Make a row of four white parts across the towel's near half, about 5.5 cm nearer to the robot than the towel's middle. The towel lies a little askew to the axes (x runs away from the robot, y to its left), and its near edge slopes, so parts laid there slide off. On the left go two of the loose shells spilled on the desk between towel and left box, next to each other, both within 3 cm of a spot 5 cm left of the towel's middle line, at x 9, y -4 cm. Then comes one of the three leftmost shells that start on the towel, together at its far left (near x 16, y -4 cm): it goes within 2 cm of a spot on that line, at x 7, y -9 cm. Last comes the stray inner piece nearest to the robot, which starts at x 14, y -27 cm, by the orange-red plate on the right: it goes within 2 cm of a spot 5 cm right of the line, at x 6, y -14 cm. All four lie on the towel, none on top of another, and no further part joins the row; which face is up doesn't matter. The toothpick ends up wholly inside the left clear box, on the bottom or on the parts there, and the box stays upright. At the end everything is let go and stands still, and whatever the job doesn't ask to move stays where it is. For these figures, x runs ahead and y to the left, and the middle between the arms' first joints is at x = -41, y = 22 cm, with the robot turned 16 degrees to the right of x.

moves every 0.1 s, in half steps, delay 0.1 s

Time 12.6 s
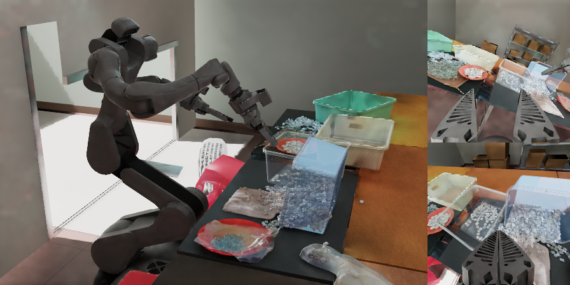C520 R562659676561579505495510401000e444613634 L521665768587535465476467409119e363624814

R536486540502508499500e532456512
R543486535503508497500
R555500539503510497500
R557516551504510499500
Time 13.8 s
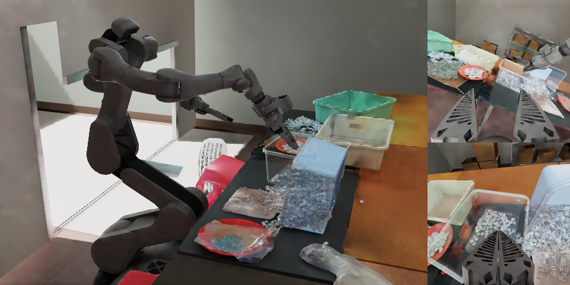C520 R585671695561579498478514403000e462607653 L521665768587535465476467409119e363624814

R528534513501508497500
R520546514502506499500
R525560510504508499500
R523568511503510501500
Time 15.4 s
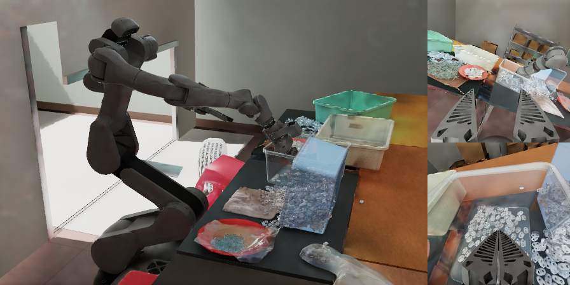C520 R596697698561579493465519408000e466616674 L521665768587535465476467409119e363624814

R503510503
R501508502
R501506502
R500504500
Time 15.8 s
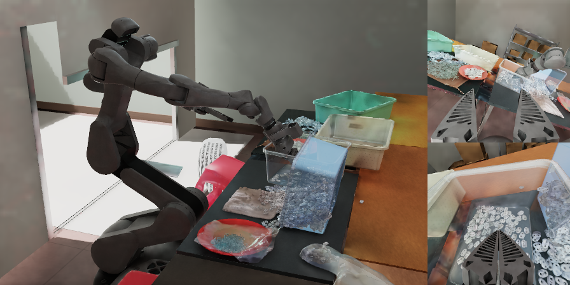C520 R596698698561579493464520409000e466617676 L521665768587535465476467409119e363624814

hold
hold
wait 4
R499500503500500500521
R499500503500500500521
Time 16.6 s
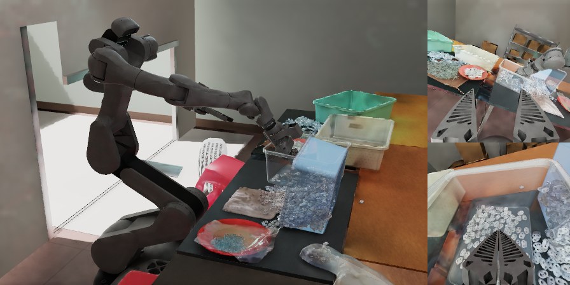C520 R596699698561579493465519408003e466616675 L521665768587535465476467409119e363624814

R495458498500500500514
R489414493
R492386495
R491384493
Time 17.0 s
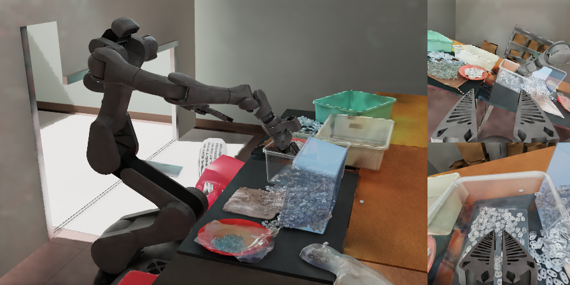C520 R594690699561579493465518408019e466613670 L521665768587535465476467409119e363624814

R488386492498490501500
R486386492495478504500
R475396486494470507500
R468404482494466507500
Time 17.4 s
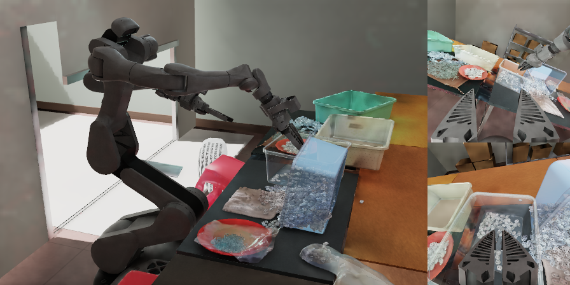C520 R590670698559581497474515405019e467603661 L521665768587535465476467409119e363624814

R457426476494468507500
R449440472494470507500
R461460481497480503500
R457474477497480503500
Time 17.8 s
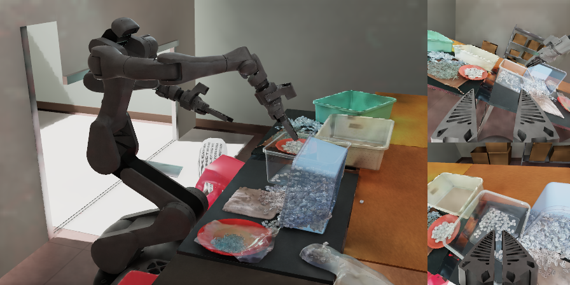C520 R581658693554584505495509401019e464592652 L521665768587535465476467409119e363624814

R445482473496472506500e472466453
R457484471495478504500e477470462
R456490467495480504500
R443500468493474505500
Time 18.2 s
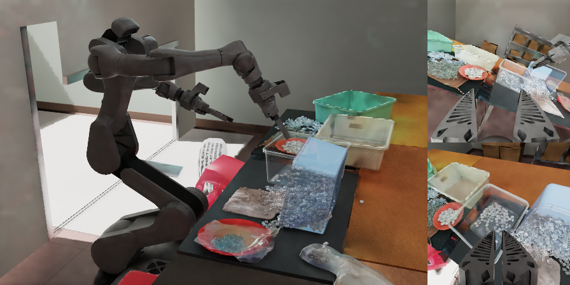C520 R572656689550586512511507401019e460588644 L521665768587535465476467409119e363624814

R453502471495480504500
R452504473496480506500
R445508472494474507500
R455504476495480504500
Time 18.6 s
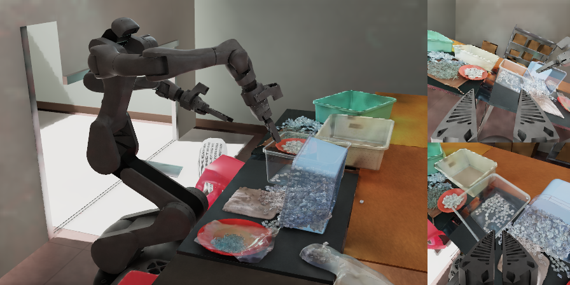C520 R561659684544588516527503404019e455587638 L521665768587535465476467409119e363624814

R460516479497478503500
R457532477496472506500e476490475
R462530484498480505500e480482480
R484530491496480501500
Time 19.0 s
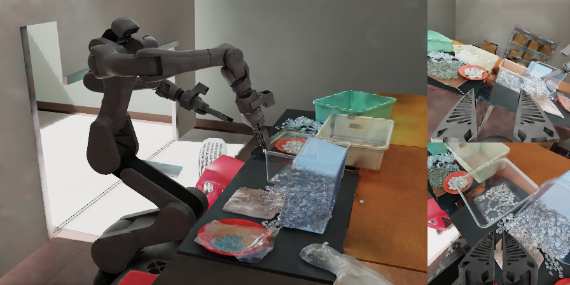C520 R551665679537591519543502410019e451586634 L521665768587535465476467409119e363624814

R494546496494474502500
R492544501498480505500
R504548511498478505500
R515560511495474504500
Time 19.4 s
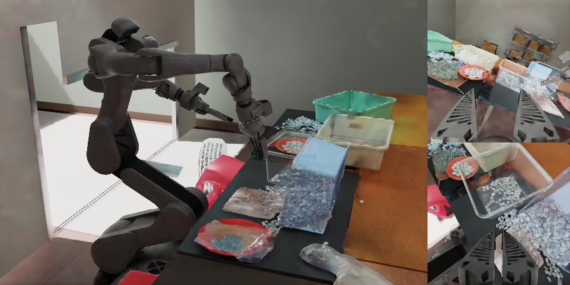C520 R549674677531593521556500417019e451586634 L521665768587535465476467409119e363624814

R513546517497478503500
R516546520499480503500
R521556516497480503500
R520558518497480503500
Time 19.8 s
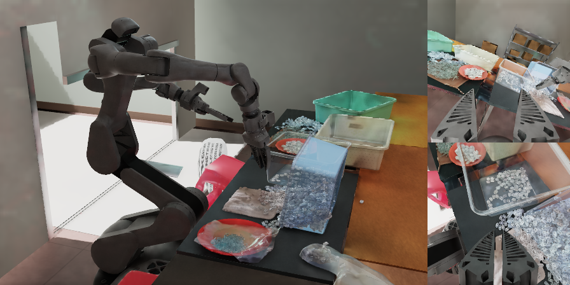C520 R551685677524595522568500427019e455589639 L521665768587535465476467409119e363624814

R515536518499486503500
R512530515500494500500
R512530510
R512530508
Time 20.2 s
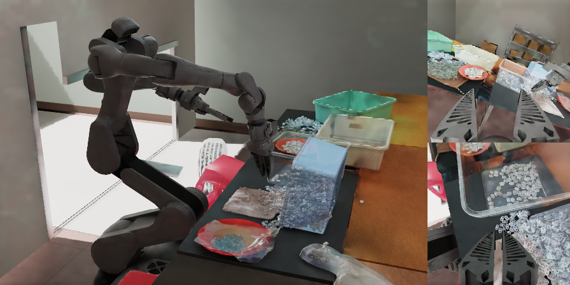C520 R553694679521595522573500432019e459593644 L521665768587535465476467409119e363624814

R511524507
R509518507
R507514506
R506512504
